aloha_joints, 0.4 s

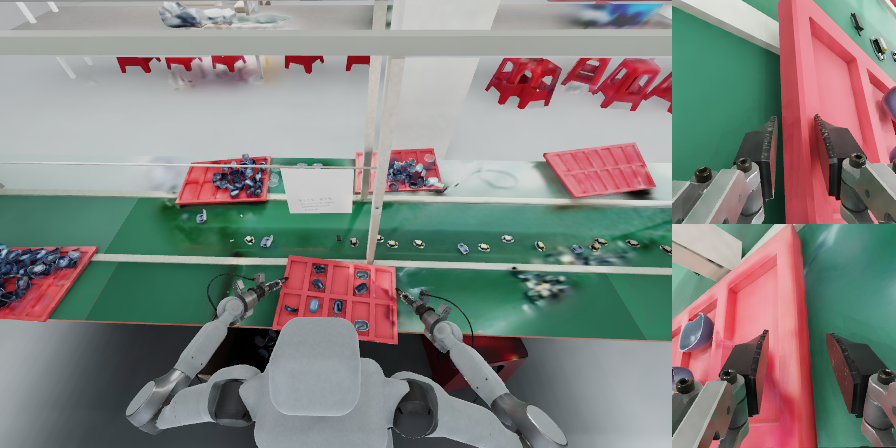R joints -97 20 34 110 111 -9 -1, 469 -296 35, 75 44 -50, -7 -70 -71, 39. L joints 69 -31 -19 -107 -102 26 -6, 508 230 43, 67 -54 -51, -5 -72 69, 22. Camera -88 -46 1231, 62 3 -79, 4 -100 -1
[1.212, -0.546, -0.327, -1.874, -1.783, 0.449, -0.097, 0.22, -1.694, 0.348, 0.588, 1.929, 1.942, -0.156, -0.025, 0.39]

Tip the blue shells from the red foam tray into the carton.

[1.155, -0.532, -0.232, -1.798, -1.781, 0.415, -0.002, 0.00, -1.694, 0.349, 0.587, 1.929, 1.941, -0.156, -0.025, 0.40]
